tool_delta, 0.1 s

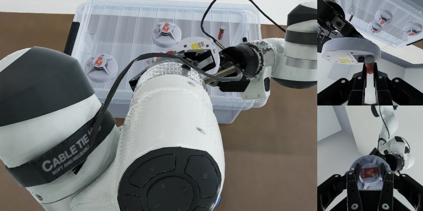R 62 457 334, -74 -44 -50, 60 -11 -79, 45. L 19 408 324, 4 59 80, -93 32 -19, 13. Camera 910, -1 87 50, 100 1 0

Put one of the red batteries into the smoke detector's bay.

R500500500500500500460 L506497499501500500513
